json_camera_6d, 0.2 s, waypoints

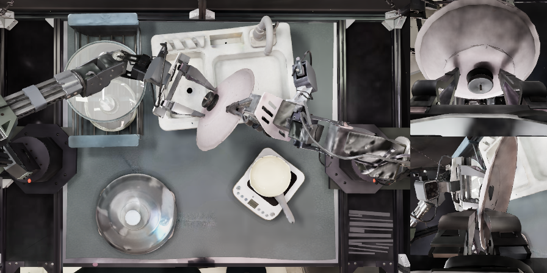R 54 -55 634, -69 -31 66, 58 30 75, 3. L 2 -80 708, 91 40 6, 40 -91 10, 55. Camera 959, 1 -2 -100
{"right": {"position": [0.054, -0.055, 0.634], "rotation": [0.433, -0.901, 0.029, 0.583, 0.305, 0.753], "gripper": 0.003}, "left": {"position": [0.002, -0.080, 0.708], "rotation": [-0.094, 0.065, 0.993, 0.395, -0.913, 0.097], "gripper": 0.055}}

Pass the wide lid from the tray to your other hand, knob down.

{"right": {"position": [0.053, -0.052, 0.637], "rotation": [0.428, -0.903, 0.027, 0.592, 0.303, 0.747], "gripper": 0.000}, "left": {"position": [-0.001, -0.081, 0.706], "rotation": [-0.087, 0.070, 0.994, 0.398, -0.912, 0.099], "gripper": 0.055}}
